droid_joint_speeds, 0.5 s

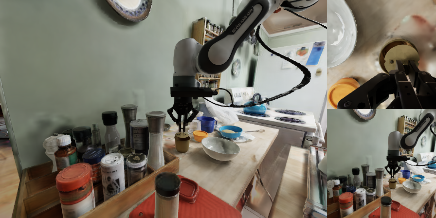R joints -6 17 38 -127 -16 140 83, 463 288 102, -1 1 -100, 65 76 0, 14. Camera 132 689 293, 73 -65 -20, -66 -75 1

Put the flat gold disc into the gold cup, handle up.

[0.01, 0.03, -0.02, -0.02, -0.03, 0.04, 0.02, 1.00]
